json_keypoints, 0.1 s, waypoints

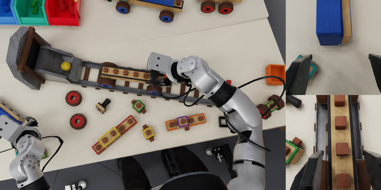R 368 0 94, 23 67 -71, 94 -33 -1, 43. L 282 415 58, 51 47 -72, 69 -72 2, 59. Camera 138 62 822, 23 -4 -97, -17 -98 0
{"right": {"points": [340.8, -80.5, 179.2, 338.8, 10.1, 94.6, 398.0, -10.7, 94.2]}, "left": {"points": [221.4, 358.7, 145.0, 309.5, 386.7, 58.8, 254.6, 443.7, 57.6]}}

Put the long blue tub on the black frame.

{"right": {"points": [340.5, -79.5, 179.8, 337.5, 10.7, 94.4, 398.3, -10.3, 94.3]}, "left": {"points": [218.5, 361.9, 144.5, 305.3, 391.9, 58.1, 250.8, 447.6, 57.8]}}
